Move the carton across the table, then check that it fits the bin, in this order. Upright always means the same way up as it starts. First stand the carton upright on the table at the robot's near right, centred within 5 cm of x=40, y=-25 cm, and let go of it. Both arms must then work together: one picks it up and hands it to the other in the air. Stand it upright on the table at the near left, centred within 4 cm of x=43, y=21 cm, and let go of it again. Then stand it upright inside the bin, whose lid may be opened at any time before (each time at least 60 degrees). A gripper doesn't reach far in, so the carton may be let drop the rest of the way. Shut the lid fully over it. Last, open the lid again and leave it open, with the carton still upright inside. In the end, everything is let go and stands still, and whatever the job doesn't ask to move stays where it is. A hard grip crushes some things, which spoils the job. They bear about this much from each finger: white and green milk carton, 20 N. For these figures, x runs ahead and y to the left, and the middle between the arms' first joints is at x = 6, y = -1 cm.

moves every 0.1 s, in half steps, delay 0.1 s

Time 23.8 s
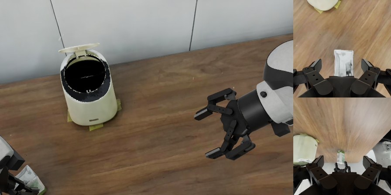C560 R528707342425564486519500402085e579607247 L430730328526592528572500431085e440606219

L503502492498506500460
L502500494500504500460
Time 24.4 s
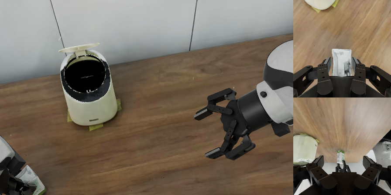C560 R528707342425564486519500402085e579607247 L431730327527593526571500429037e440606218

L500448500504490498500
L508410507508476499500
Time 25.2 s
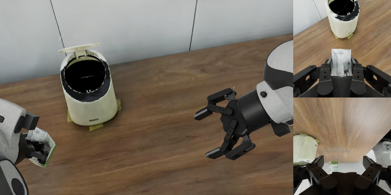C560 R528707342425564486519500402085e579607247 L446701344514586549594505466036e452611205

L572450589512462497500
L570454589512462497500
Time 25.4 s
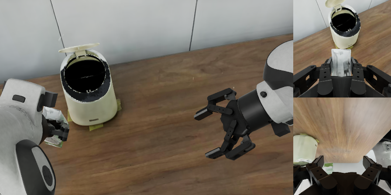C560 R528707342425564486519500402085e579607247 L453696353508583555598504479036e457610210

L568456589512462499500
L546470585512462497500
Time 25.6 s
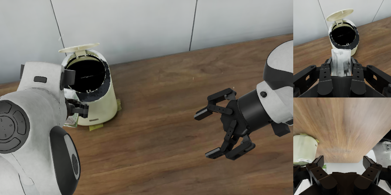C560 R528707342425564486519500402085e579607247 L461691362502580559600503493036e462610216

L532486584512462497500
L515504575512466499500
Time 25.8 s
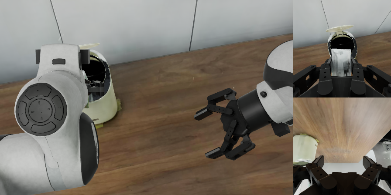C560 R528707342425564486519500402085e579607247 L464689370494578563600501507036e469611222

L509508567510470499500
L505506544506480498500
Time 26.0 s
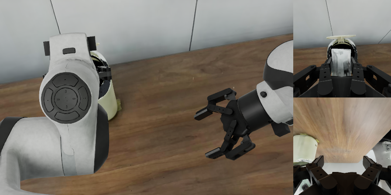C560 R528707342425564486519500402085e579607247 L465690377488576564598500518036e473612228

L502502528504488500500
L501498512502494500500
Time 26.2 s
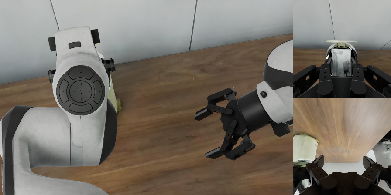C560 R528707342425564486519500402085e579607247 L465690380486575565597500522036e476613231

hold
hold
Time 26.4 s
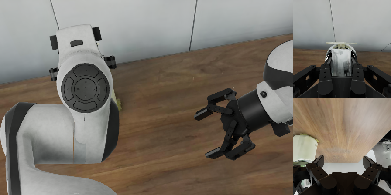C560 R528707342425564486519500402085e579607247 L465690381485575565597500523036e477614232

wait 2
L498510506
L495524514
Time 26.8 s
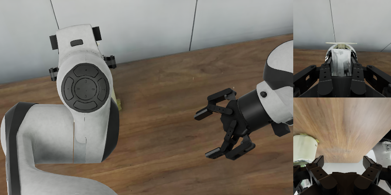C560 R528707342425564486519500402085e579607247 L465691381484575565597500523036e477613233

L494538524498500500500
L496544528494500498500
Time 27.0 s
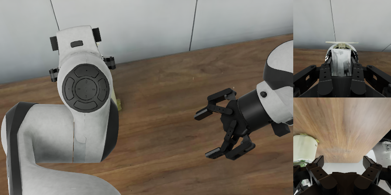C560 R528707342425564486519500402085e579607247 L464695383484575564597500524036e477613236

L496546528490500497500
L498548528488502497500
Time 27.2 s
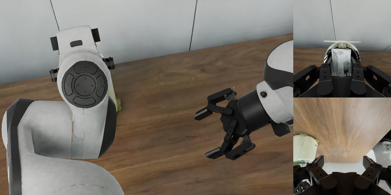C560 R528707342425564486519500402085e579607247 L464699385485577561597500524036e475613242

L496552524484500497500
L498554522480500495500
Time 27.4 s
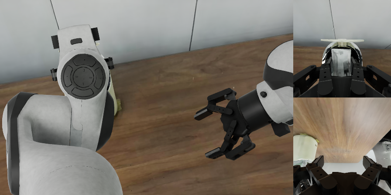C560 R528707342425564486519500402085e579607247 L463705387486581557597501523036e474613247

L499554520478500494500
L501554520478502492500
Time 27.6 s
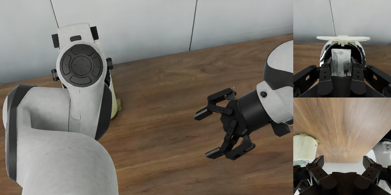C560 R528707342425564486519500402085e579607247 L463711389487586550597501524036e472613253

L501546516480502495500
L503538512482500495500
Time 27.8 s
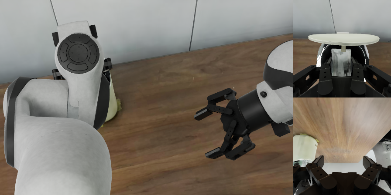C560 R528707342425564486519500402085e579607247 L462716390489589543597501523036e470614258

L505522508488500495500
L504516506494500498500
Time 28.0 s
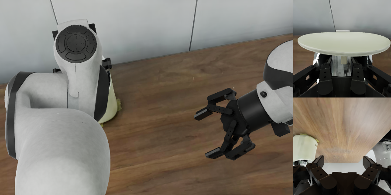C560 R528707342425564486519500402085e579607247 L462719391490592539597501524036e470615261

L502506504
L502504502
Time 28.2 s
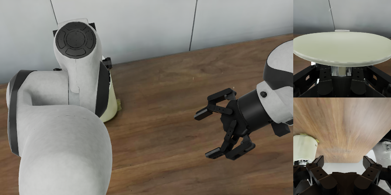C560 R528707342425564486519500402085e579607247 L462719391490592538597500524036e471615262

hold
hold
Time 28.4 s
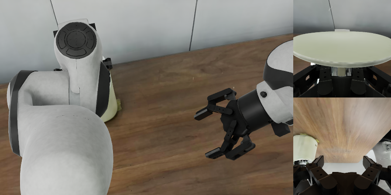C560 R528707342425564486519500402085e579607247 L463719392490592538597500524036e471616262

hold
hold
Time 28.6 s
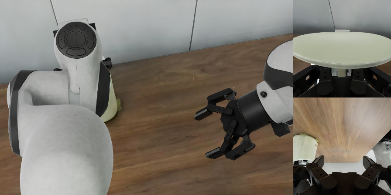C560 R528707342425564486519500402085e579607247 L463719392490592538597500524036e471616262

L502500500500500500508
L500498500500500500508
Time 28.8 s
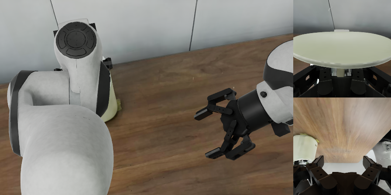C560 R528707342425564486519500402085e579607247 L463719392490592538597500524039e471616262

L500498500500500500505
hold
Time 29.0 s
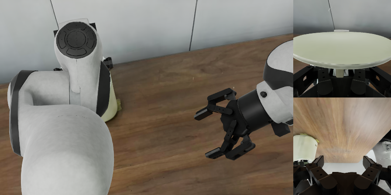C560 R528707342425564486519500402085e579607247 L463719392490592538597500523044e471616262

L503482490
L503464484
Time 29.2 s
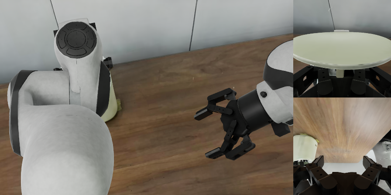C560 R528707342425564486519500402085e579607247 L463719392490592539597500523044e471615261

L508436470
L507420462502500500500
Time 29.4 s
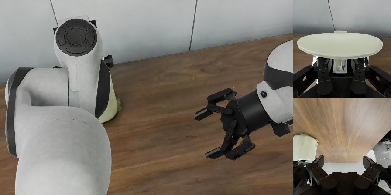C560 R528707342425564486519500402085e579607247 L464710389491592539597500523044e467612255

L507404458
L507400460
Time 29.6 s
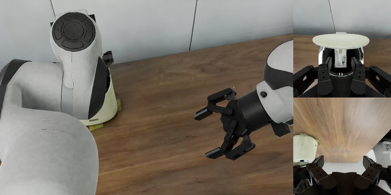C560 R528707342425564486519500402085e579607247 L464703386491591540597499523044e466610250

L504418470
L504442478
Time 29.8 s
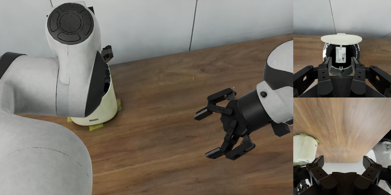C560 R528707342425564486519500402085e579607247 L465692383490591540597500523044e467610244

L499484490
L496498498
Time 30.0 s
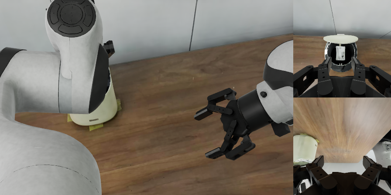C560 R528707342425564486519500402085e579607247 L465690382490591540597500523044e468610241

L498504500
hold
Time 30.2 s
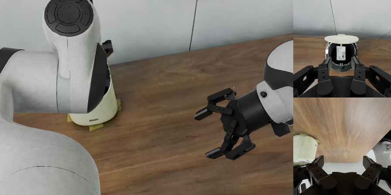C560 R528707342425564486519500402085e579607247 L465690382491591539597500523044e468610241

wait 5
L497486518496500500460
L491472537492500499460
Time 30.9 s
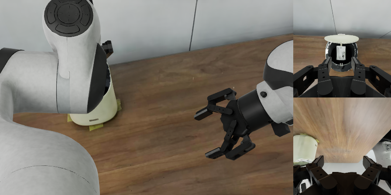C560 R528707342425564486519500402085e579607247 L465690382490592539597500523040e467609243

L486460555486500497460
L486468553486500497469
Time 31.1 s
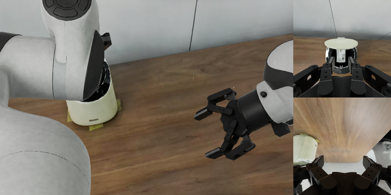C560 R528707342425564486519500402085e579607247 L463686388491593535597500523023e461609249

L494480536490500497478
L498498530492498499486
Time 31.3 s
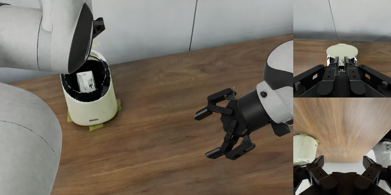C560 R528707342425564486519500402085e579607247 L462683392493595532597500523005e457609254

L500514522494498500495
L495518538490500499500
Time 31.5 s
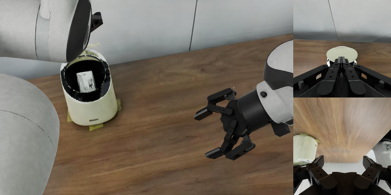C560 R528707342425564486519500402085e579607247 L462684395492595530597501524002e459610258

L496526528490502497500
L497538520492500497500
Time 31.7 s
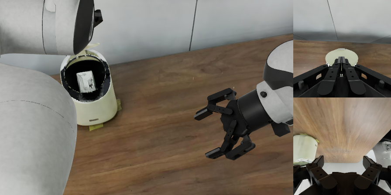C560 R528707342425564486519500402085e579607247 L460686398493596526597501523002e464613262

L509546483
L513542457
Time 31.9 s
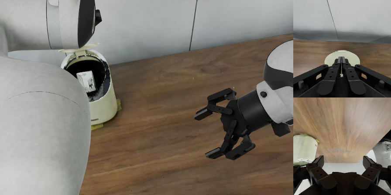C560 R528707342425564486519500402085e579607247 L461691398493597525597500523002e465614263

L512544441
L512548441
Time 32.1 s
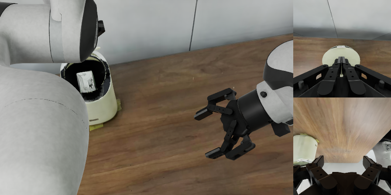C560 R528707342425564486519500402085e579607247 L463695392494597525597500523002e463612259

L509554451
L509556457
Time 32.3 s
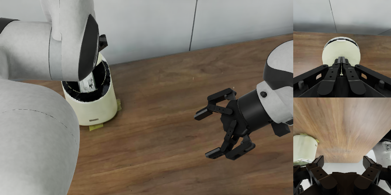C560 R528707342425564486519500402085e579607247 L464701387494597525597500523002e461610256

L506550466
L506544468
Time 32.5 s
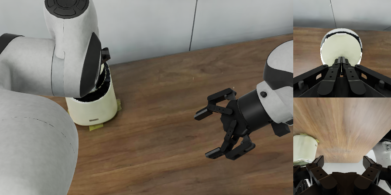C560 R528707342425564486519500402085e579607247 L465706383494597525597500523002e460610255

L501534486
L498530498
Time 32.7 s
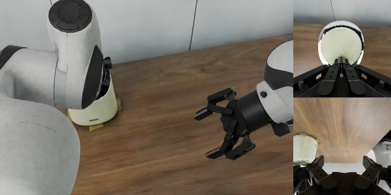C560 R528707342425564486519500402085e579607247 L466710381494596526597500523002e460610255

L496520506
L498516506
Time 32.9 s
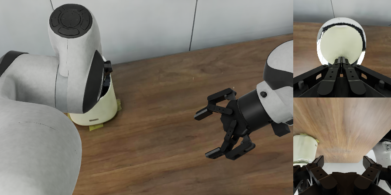C560 R528707342425564486519500402085e579607247 L465712382494597526597500523002e461610255

L500512504
L500512504
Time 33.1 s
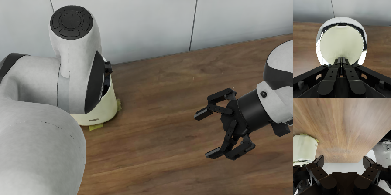C560 R528707342425564486519500402085e579607247 L465713382494597525597500523002e462611256

L498510504
L498510504
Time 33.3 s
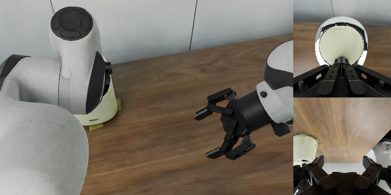C560 R528707342425564486519500402085e579607247 L465714382494597525597500523002e463611257

L498506502
L498506502
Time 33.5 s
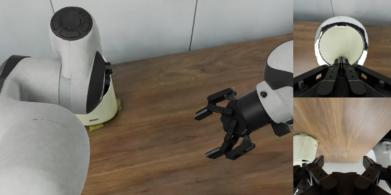C560 R528707342425564486519500402085e579607247 L465714382494597525597500523002e463611257

L498506502
L498506502
L498506502
L498506502
L498506502
L498506502
L500492498
L500480496
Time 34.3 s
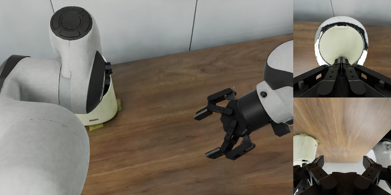C560 R528707342425564486519500402085e579607247 L465714382494597525597500523002e463611256

L501476492
L499482490
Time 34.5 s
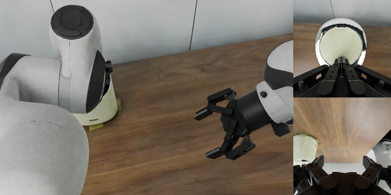C560 R528707342425564486519500402085e579607247 L466711382494596526597500523002e462610255

L496492496
L500500496
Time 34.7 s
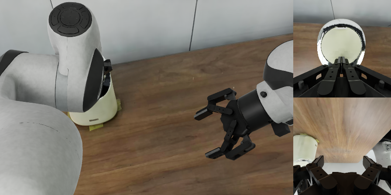C560 R528707342425564486519500402085e579607247 L465710382494596526597500523002e461610255

hold
hold
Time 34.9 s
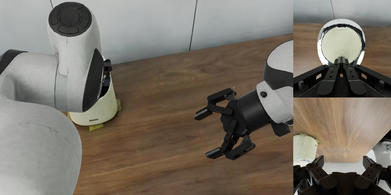C560 R528707342425564486519500402085e579607247 L465710381494596526597500523002e461610254

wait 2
L498508502
L498514504
